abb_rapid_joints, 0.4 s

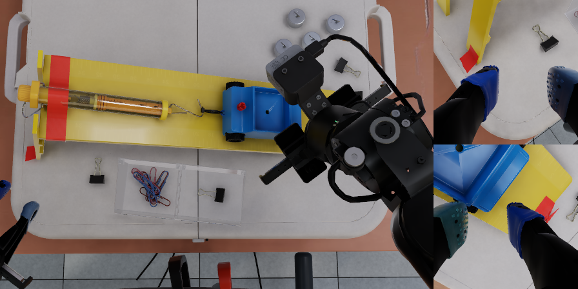R joints 32 36 -52 78 42 5 -48, 312 -127 86, 26 16 -95, 60 -80 3, 26. L joints 19 -46 10 89 -27 -24 -1, 222 217 94, 61 -41 -68, -56 -83 0, 37. Camera 204 -35 638, 16 3 -99, 1 -100 -2
T_ROB_R: MoveAbsJ [32.3,36.2,-52.1,78.3,41.7,4.6,-47.8], vmax, fine, tool0;
T_ROB_R: g_MoveTo 26.4;
T_ROB_L: MoveAbsJ [19.3,-45.6,10.3,89.3,-27.2,-23.8,-0.6], vmax, fine, tool0;
T_ROB_L: g_MoveTo 36.7;

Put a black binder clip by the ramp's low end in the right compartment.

T_ROB_R: MoveAbsJ [32.4,35.2,-42.5,67.2,42.8,1.6,-43.7], vmax, fine, tool0;
T_ROB_R: g_MoveTo 25.7;
